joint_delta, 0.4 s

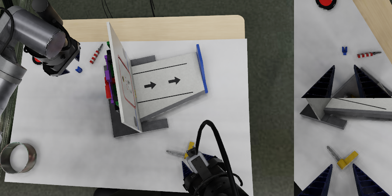R joints 23 -58 40 -106 -6 2 -69, 146 -226 30, 50 46 -73, 60 -79 -8, 47. L joints -44 12 -21 -68 16 93 7, 425 147 90, 10 14 -98, 81 -59 0, 45. Camera 155 -203 856, 21 13 -97, 3 -99 -13

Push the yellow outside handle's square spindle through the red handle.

R456476538479479568509496
